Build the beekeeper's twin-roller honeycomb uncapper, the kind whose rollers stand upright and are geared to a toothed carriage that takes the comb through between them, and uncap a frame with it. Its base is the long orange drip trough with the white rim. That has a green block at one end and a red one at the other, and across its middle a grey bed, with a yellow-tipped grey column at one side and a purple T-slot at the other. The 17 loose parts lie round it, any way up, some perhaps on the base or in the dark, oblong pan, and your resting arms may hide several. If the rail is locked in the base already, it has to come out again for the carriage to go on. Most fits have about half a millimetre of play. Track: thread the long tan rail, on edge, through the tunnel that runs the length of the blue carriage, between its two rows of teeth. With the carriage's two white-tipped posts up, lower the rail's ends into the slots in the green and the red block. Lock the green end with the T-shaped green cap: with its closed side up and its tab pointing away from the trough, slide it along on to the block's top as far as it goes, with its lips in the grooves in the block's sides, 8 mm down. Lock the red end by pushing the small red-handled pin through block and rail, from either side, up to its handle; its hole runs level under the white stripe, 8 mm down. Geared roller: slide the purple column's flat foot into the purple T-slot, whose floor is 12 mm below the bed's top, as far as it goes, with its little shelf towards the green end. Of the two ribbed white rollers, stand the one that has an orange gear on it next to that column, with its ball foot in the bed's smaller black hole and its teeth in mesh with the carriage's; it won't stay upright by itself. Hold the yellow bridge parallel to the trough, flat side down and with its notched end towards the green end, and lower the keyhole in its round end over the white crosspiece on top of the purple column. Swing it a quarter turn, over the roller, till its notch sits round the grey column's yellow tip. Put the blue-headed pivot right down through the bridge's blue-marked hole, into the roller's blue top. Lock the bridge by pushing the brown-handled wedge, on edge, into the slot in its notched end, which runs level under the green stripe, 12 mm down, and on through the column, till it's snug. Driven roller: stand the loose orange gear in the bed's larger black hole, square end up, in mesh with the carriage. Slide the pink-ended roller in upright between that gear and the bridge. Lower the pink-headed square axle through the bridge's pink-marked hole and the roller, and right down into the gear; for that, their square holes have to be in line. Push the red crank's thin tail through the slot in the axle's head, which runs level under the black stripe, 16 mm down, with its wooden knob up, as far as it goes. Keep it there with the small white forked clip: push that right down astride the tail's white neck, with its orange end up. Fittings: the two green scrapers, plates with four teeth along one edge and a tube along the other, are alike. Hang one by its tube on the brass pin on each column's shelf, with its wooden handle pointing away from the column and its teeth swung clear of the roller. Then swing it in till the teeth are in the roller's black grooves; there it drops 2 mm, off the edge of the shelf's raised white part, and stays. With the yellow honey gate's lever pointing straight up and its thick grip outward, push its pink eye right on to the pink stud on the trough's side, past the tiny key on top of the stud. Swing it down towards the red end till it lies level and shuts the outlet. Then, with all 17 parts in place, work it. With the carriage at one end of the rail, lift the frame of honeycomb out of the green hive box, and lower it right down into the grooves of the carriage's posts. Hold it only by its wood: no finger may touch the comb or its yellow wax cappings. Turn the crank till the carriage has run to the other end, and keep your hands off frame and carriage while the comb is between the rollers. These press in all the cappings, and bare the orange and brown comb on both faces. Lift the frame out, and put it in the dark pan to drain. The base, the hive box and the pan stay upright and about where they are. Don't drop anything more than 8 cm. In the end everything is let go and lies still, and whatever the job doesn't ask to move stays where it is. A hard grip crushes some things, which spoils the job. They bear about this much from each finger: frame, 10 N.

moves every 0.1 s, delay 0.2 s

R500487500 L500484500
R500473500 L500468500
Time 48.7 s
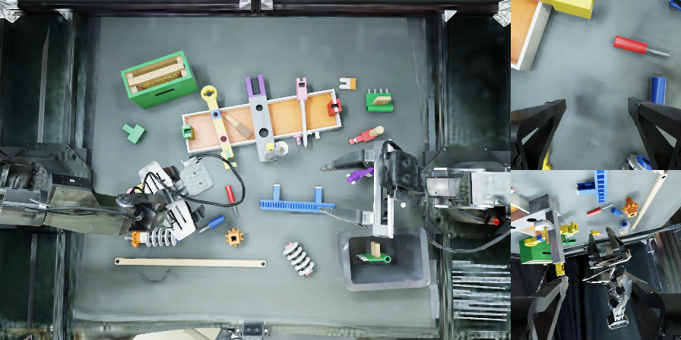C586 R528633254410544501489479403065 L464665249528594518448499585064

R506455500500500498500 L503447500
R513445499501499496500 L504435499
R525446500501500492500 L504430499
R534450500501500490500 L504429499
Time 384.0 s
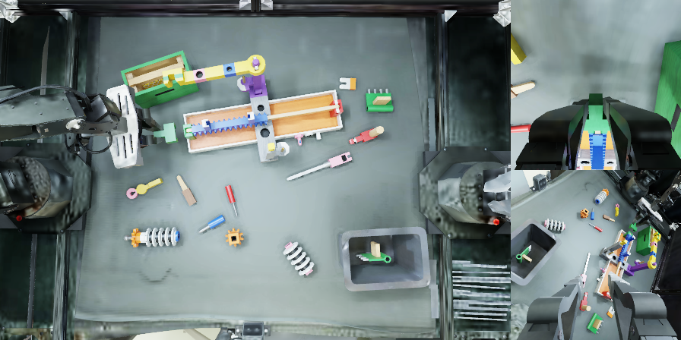C586 R570590245429570499452452573029 L446660282525597500514496401013

R496506501 L510495503
R496506501501500497500 L511496503
R496506501501500497500 L511497503
R496506500 L511498502
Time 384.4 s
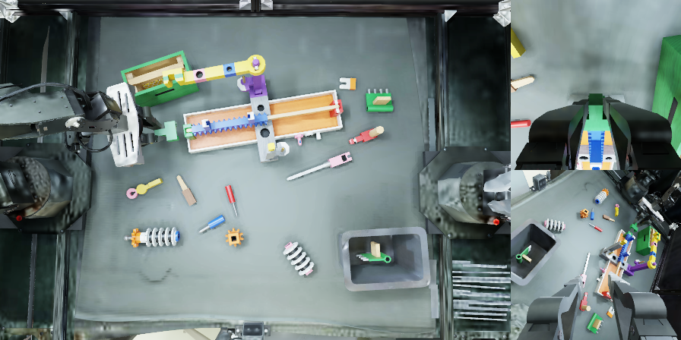C586 R570590246429570499452452573029 L447658283526597501514497401013

R496506500 L512498502
R496506501 L512497501
R496506501 L512497501
R497506501500500497500 L512497501
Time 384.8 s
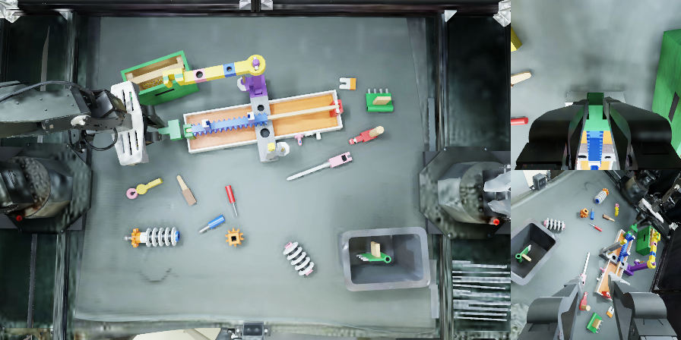C586 R570590245429570499452452573029 L449659284526597500515497401013

R496506501 L510498501
R496506501 L508498501
R497506501500500497500 L506498500
R497506501500500497500 L505497500
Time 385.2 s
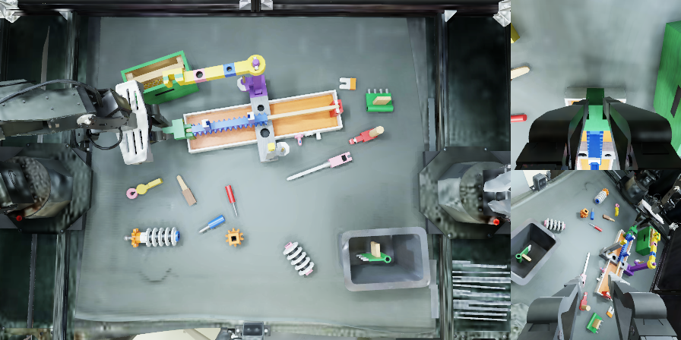C586 R570590246429570499452452573029 L451659284526597500515497401013

R496506501 L505497500
R496506502501501497500 L506497500
R497506501501500497500 L506497500
R497506500501499497500 L506497500
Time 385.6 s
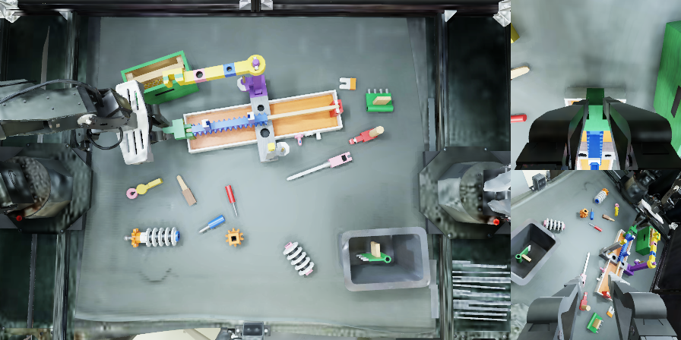C586 R570590246429570500452452574029 L451659284526597500515497401013

R497506500500500497500 L506497500
R496506501 L506497500
R496506501 L506497500
R497506501500500497500 L505498500
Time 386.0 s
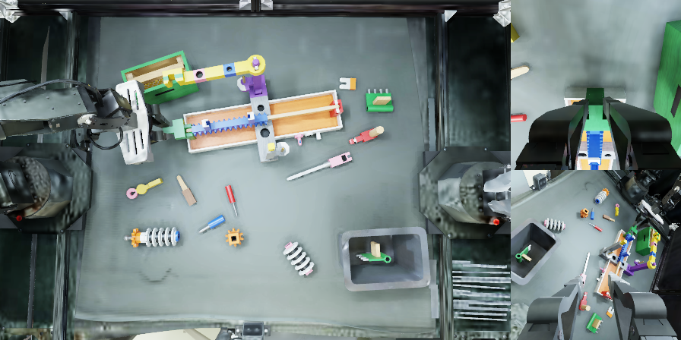C586 R570590245429570499452452573029 L451659284526597500515497401013

R497506501501500497500 L504498500
R496506502501501497500 L502499500
R496506501 L502499500
R496506500
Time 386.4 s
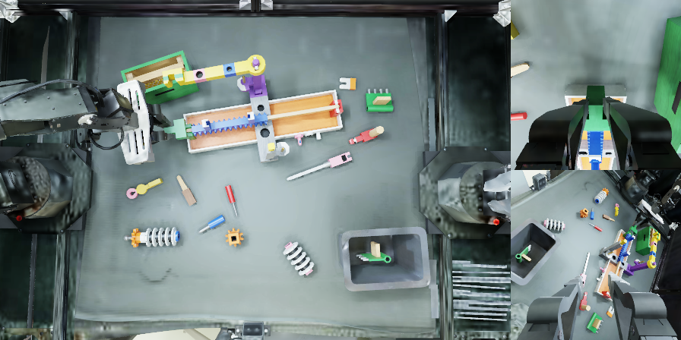C586 R570590246429570500452452573029 L452658284526596501514497401013

R497506501500500497500
R496506500
R496506501
R497506501500500497500
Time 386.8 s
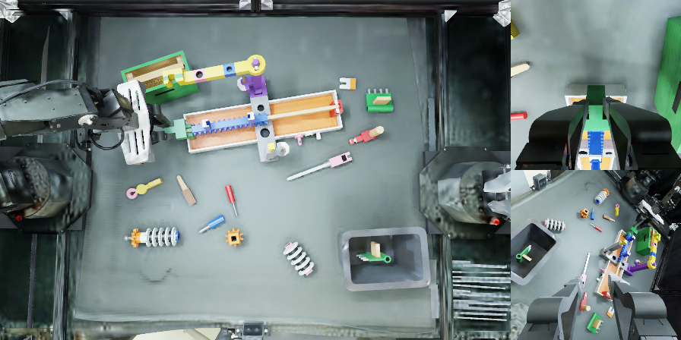C586 R570590245429570499452452573029 L452658284526596501514497401013

R497506501501500497500
R496506502501501497500
R496506501
R496506500501499497500
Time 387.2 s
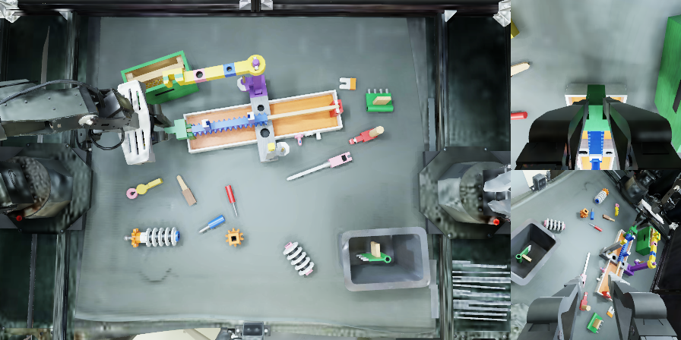C586 R570590246429570500452452574029 L452658284527596501514497401013

R496506500
R497506501500500497500
R497506501500500497500
R497506502500501497500 L500502500
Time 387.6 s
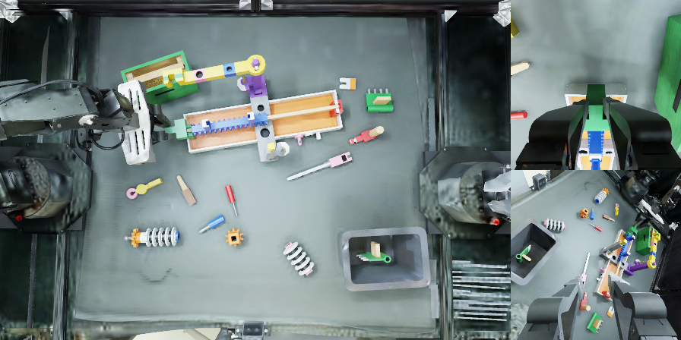C586 R570590245429570499451452573029 L452658284527596501514497401013

R496506502 L500504500
R496506501 L500505500
R497506501501500497500 L499507500
R496506501501500497500 L498508499
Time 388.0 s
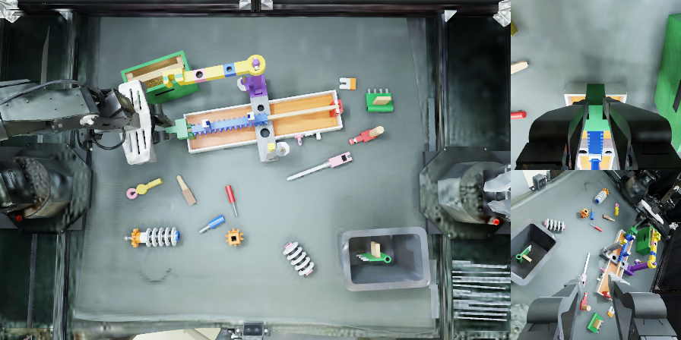C586 R570590245429570499452452574029 L453658284527596501514497401013

R497506501501500497500 L497509498
R497506500501499497500 L496509498
R496506500 L496509498
R496506500 L495509498
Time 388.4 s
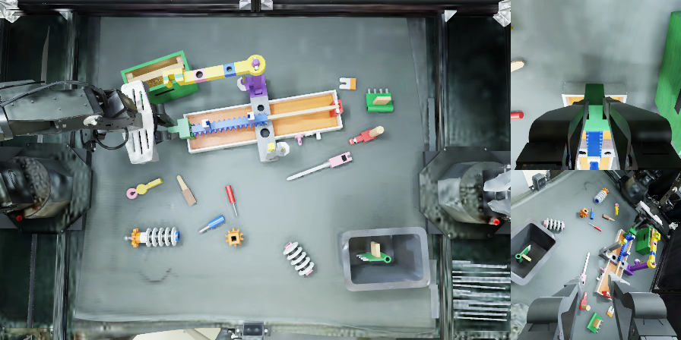C586 R570590246429570499452452573029 L453660284528596501515497401013

R497506501500500497500 L495510497
R496506501 L500500500500500500490
R496506501 L500500500
R497506502500501497500 L498502499
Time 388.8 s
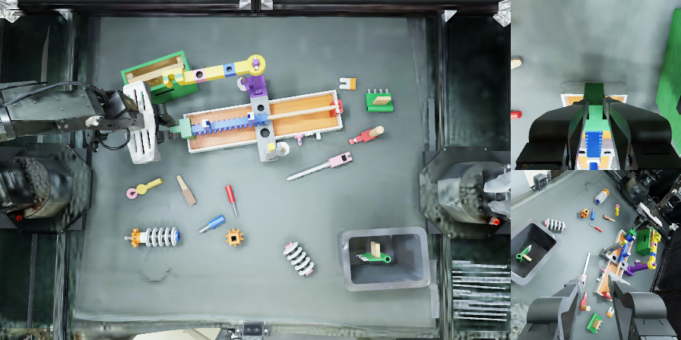C586 R570590245429570499451452573029 L454660285529596502515497401013

R497506501500500497500 L498502499
R496506501
R496506501501500497500 L499499499
R497506501501500497500 L499496499
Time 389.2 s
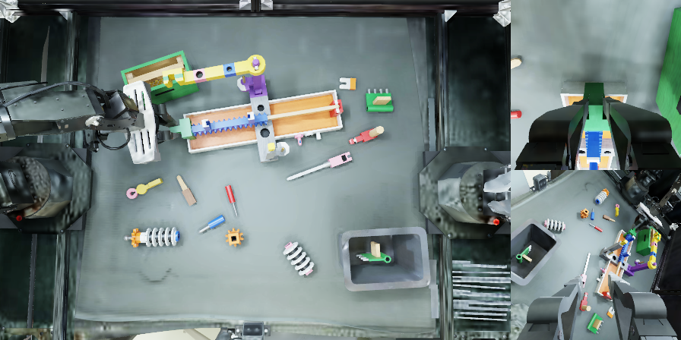C586 R570590245429570499452452573029 L454660285529596502515497401013

R496506500 L495497499
R496506500 L491497499
R497506501500500497500 L492498499
R497506501500500497500 L490500499
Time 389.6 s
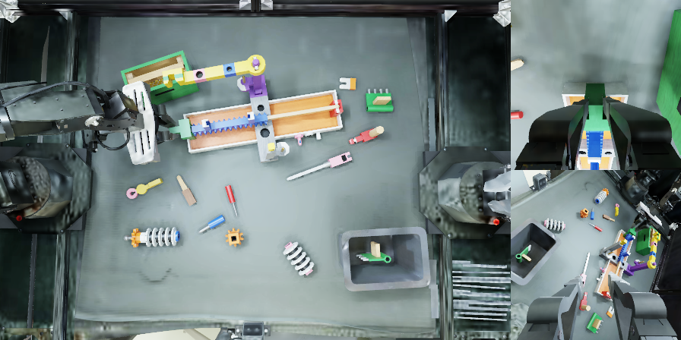C586 R570590245429570499452452573029 L454659284529596502515497401013

R496506501 L489502499
R496506502 L488502499
R497506501501500497500 L488501500
R496506502501501497500 L488501500
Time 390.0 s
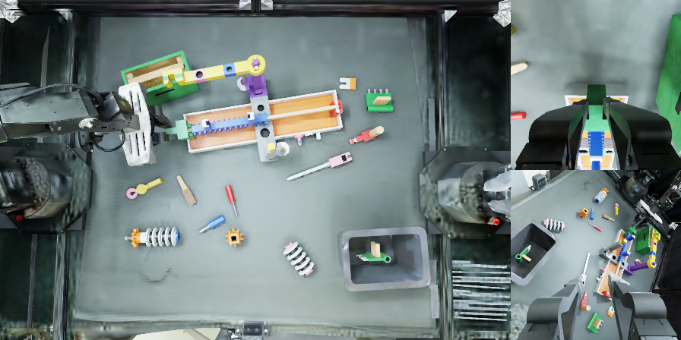C586 R570590245429570499452452573029 L452659283529596502514497401013

R497506501500500497500 L488501501
R497506499500499497500 L489502501
R496506501 L491502501
R496506501 L493501501
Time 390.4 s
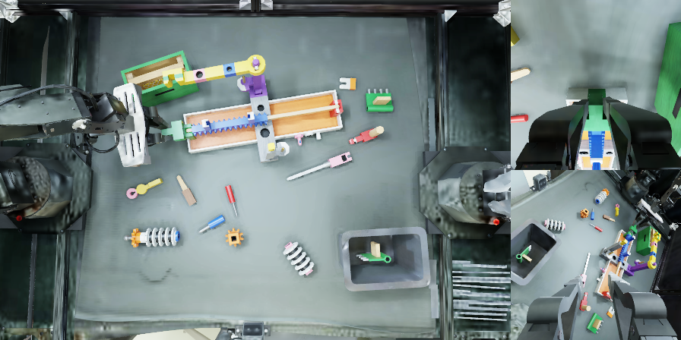C586 R570590245429570499452452573029 L450659283529596502514498401013

R497506502501500497500 L494501501
R497506502501500497500 L494502501
R497506502501501497500 L495502501
R496506501 L495502501
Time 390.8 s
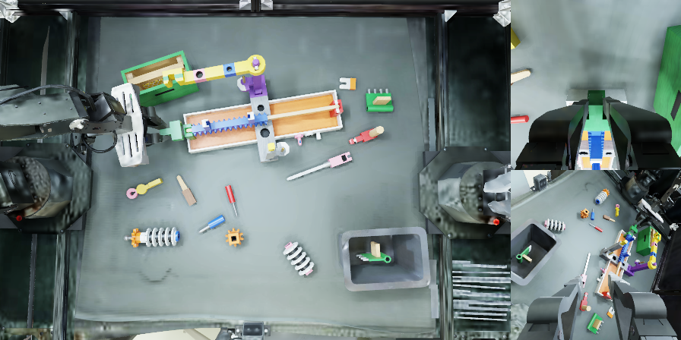C586 R570590245429570499452452573029 L449659283529596502514498401013

R496506500 L495502501
R497506499501499497500 L495502501
R497506501501500497500 L495502501
R497506501500500497500 L495502501
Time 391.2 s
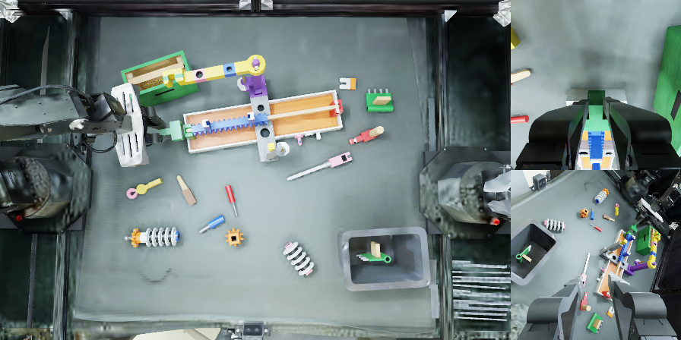C586 R570590245429570499452452573029 L449659283529596502514498401013

R497506501500500497500 L497501500
R496506502500500497500
R496506502
R496506502500501497500
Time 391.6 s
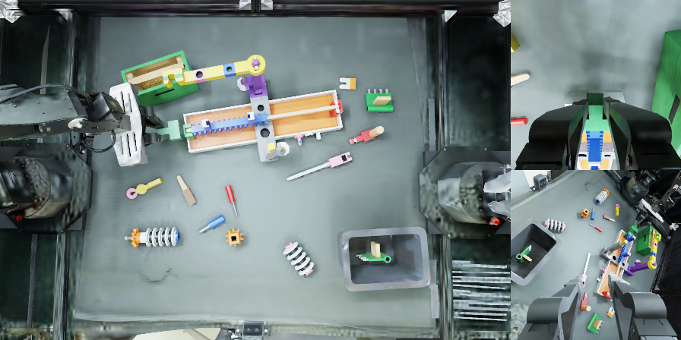C586 R570590245429570499451452573029 L448659283529596502515497401013

R496506501500501497500
R496506499500500497500
R497506499501499497500
R497506500501499497500
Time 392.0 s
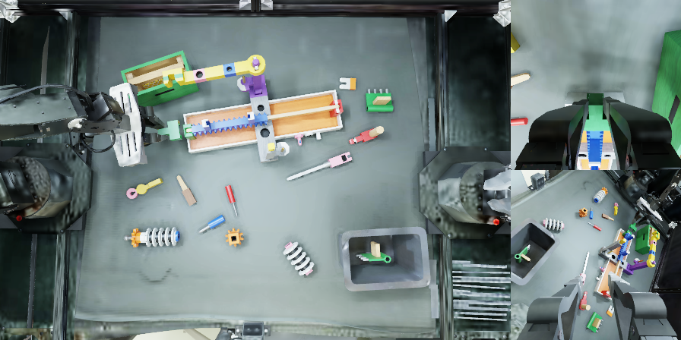C586 R570590246429570500452452574029 L448659283529596502515497401013

R496506501
R496506501
R497506501500500497500
R497506501500500497500
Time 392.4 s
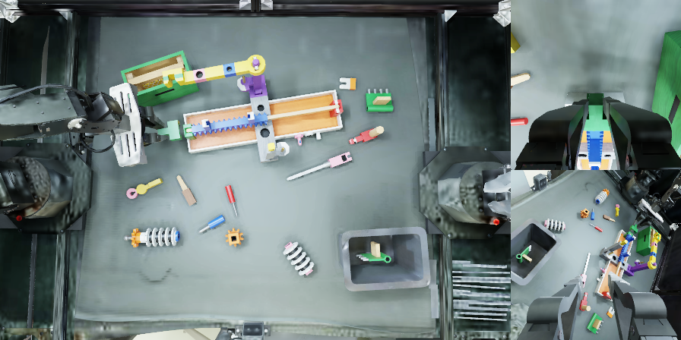C586 R570590245429570499452452573029 L448659283529596502515497401013

R496506502501501497500
R496506502501501497500
R497506500501499497500
R496506500501499497500
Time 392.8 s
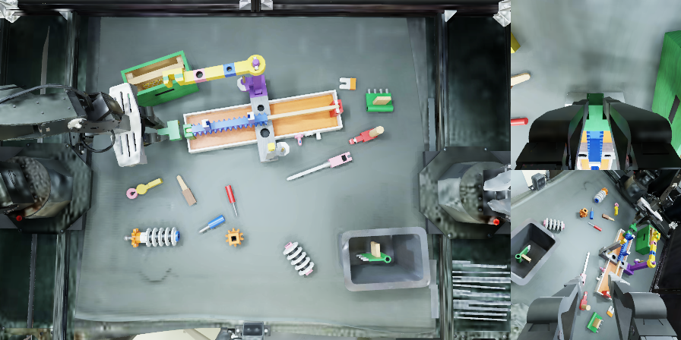C586 R570590246429570500452452574029 L448659283529596502515497401013

R496506501
R497506501500500497500 L499504500
R497506501500500497500 L499506500
R496506502500501497500 L498508499500500501490
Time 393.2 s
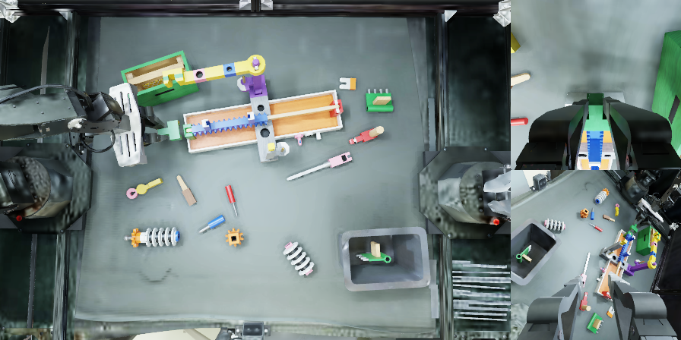C586 R570590245429570499451452573029 L448660283529596502515497401013

R496506502500501497500 L498508499
R497506501501500497500 L497509499499501502490
R496506501501500497500 L497509498
R496506500 L498508499
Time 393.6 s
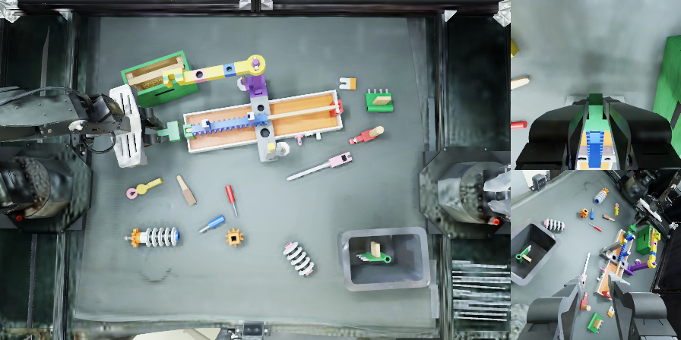C586 R570590246429570500452452574029 L447662283528596502515497401013

R497506500500500497500 L499505499
R496506500 L499503500
R496506501 L499503500
R497506501501500497500 L499503500
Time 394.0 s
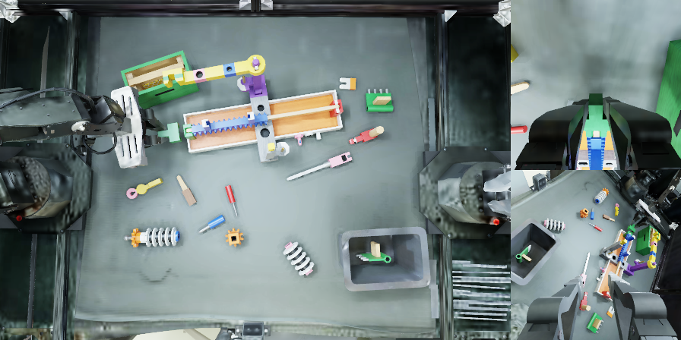C586 R570590245429570499452452573029 L447663283528596501514497401013

R497506501501500497500 L499503500
R496506501 L500502500
R496506500 L499502500
R497506500500500497500
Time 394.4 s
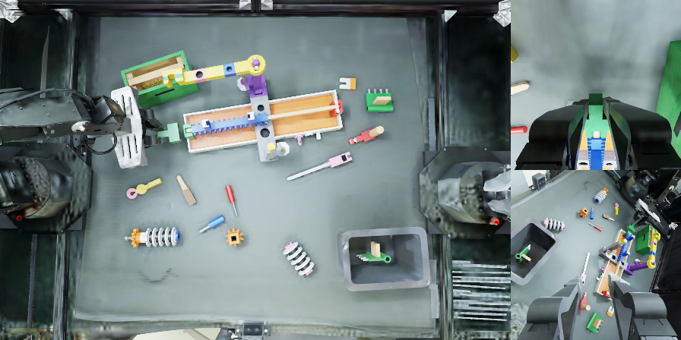C586 R570590246429570500452452573029 L447663283528596501514497401013

R497506500500500497500 L500502500
R496506500
R496506501 L499502500
R497506501500500497500
R497506501500500497500 L500502500
R496506502 L500502500
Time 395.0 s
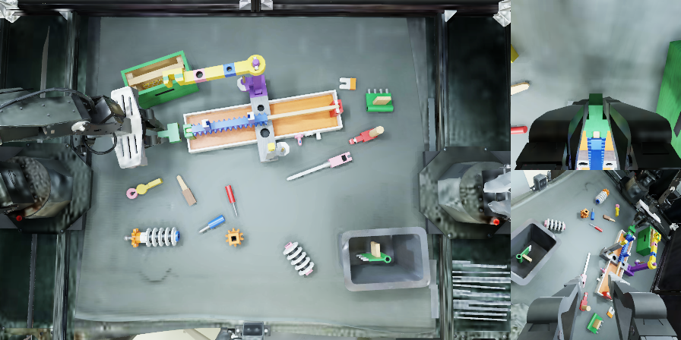C586 R570590245429570499451452573029 L447663283528596501514497401013

R497506501500500497500 L500502500
R496506502500501497500
R496506501501500497500
R496506501501500497500
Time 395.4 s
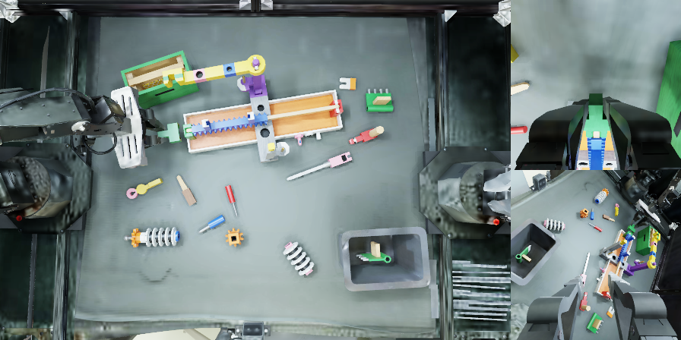C586 R570590246429570499452452574029 L447663283528596501514497401013

R497506500500499497500
R497506500500500497500
R496506502500501497500
R496506501
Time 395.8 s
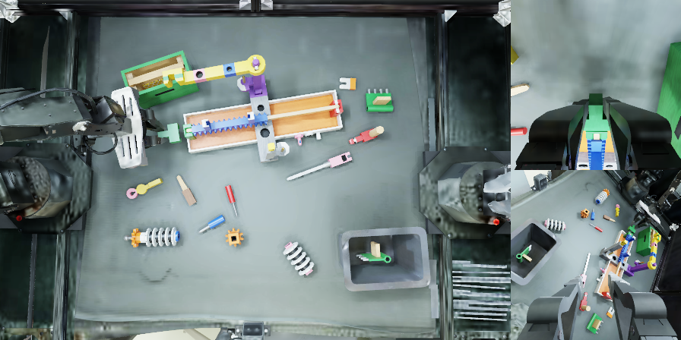C586 R570590245429570499452452573029 L447663283527596501514497401013

R497505501
R496506501
R496506501
R496506501 L502500501
R497506501500500497500 L504500501500500501490
R496506501 L506500502
R497504501 L507499502
R498504501 L506498502
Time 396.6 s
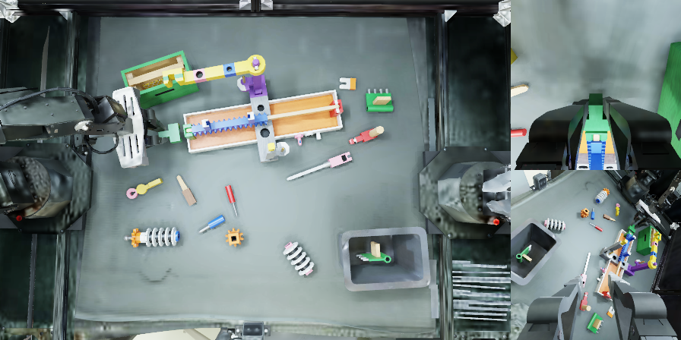C586 R570591245429571499451452573029 L447664283526597501514497401013

R498505501 L504498501
R498505501 L503498500
R498504501 L502498500
R498504501 L502499500
